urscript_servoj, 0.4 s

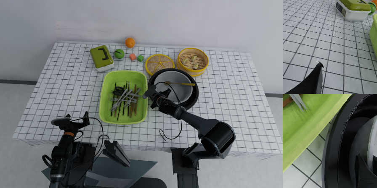R joints 40 84 -45 -44 29 26, 318 -139 101, 63 0 -78, 58 -67 47, 8. L joints 3 1 2 0 23 -14, 172 308 117, 93 5 -37, 13 -97 19, 100. Camera -107 -42 908, 47 1 -88, 4 -100 1
servoj([0.6925, 1.4715, -0.7904, -0.7722, 0.5121, 0.4604]) # right
rq_move(235) # right
servoj([0.0563, 0.0105, 0.0362, 0.0058, 0.3931, -0.2367]) # left
rq_move(0) # left

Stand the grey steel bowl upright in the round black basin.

servoj([0.6761, 1.5332, -0.7429, -0.9176, 0.4610, 0.6289]) # right
rq_move(200) # right
